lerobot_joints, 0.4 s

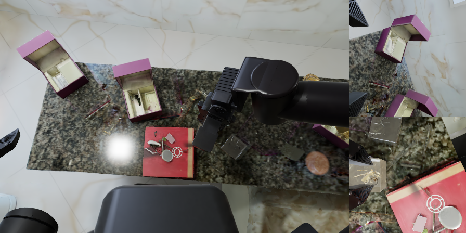R joints 62 -135 -58 -128 -8 9 68, 336 -112 55, 0 0 -100, 38 93 0, 34. L joints 26 25 74 -152 9 73 -86, 271 432 184, 75 -33 -58, -41 -91 -2, 103. Camera 143 -13 742, 29 2 -96, 7 -100 0
{"right_j1.pos": 61.9, "right_j2.pos": -135.0, "right_j3.pos": -57.9, "right_j4.pos": -128.1, "right_j5.pos": -7.5, "right_j6.pos": 8.8, "right_j7.pos": 68.3, "right_grip.pos": 33, "left_j1.pos": 25.7, "left_j2.pos": 25.2, "left_j3.pos": 74.4, "left_j4.pos": -152.4, "left_j5.pos": 8.6, "left_j6.pos": 72.7, "left_j7.pos": -86.3, "left_grip.pos": 100}

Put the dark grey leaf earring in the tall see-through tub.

{"right_j1.pos": 60.9, "right_j2.pos": -134.5, "right_j3.pos": -58.6, "right_j4.pos": -128.4, "right_j5.pos": -8.4, "right_j6.pos": 8.4, "right_j7.pos": 69.1, "right_grip.pos": 32, "left_j1.pos": 25.7, "left_j2.pos": 25.2, "left_j3.pos": 74.4, "left_j4.pos": -152.4, "left_j5.pos": 8.6, "left_j6.pos": 72.7, "left_j7.pos": -86.3, "left_grip.pos": 100}
